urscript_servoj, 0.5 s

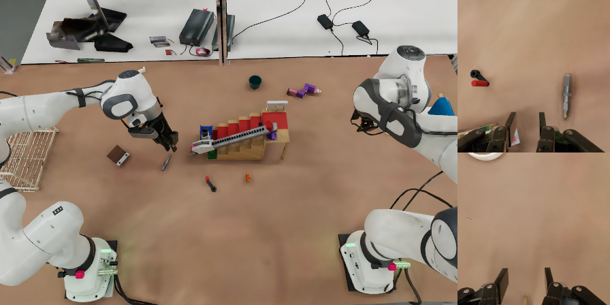R joints -12 -26 16 -144 8 119 82, 403 -483 286, 0 0 -100, -99 -12 1, 48. L joints 48 69 -82 -123 51 113 140, 409 228 117, -34 -25 -90, 29 89 -36, 31. Camera -157 -10 1206, 44 0 -90, -2 -100 -1
servoj([-0.2059, -0.4518, 0.2789, -2.5187, 0.1431, 2.0782, 1.4321]) # right
rq_move(115) # right
servoj([0.8302, 1.2052, -1.4238, -2.1416, 0.8816, 1.9694, 2.4417]) # left
rq_move(164) # left

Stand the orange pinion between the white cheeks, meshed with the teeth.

rq_move(117) # right
servoj([0.9511, 0.9418, -1.4897, -2.4807, 1.1875, 2.1011, 2.1701]) # left
rq_move(163) # left
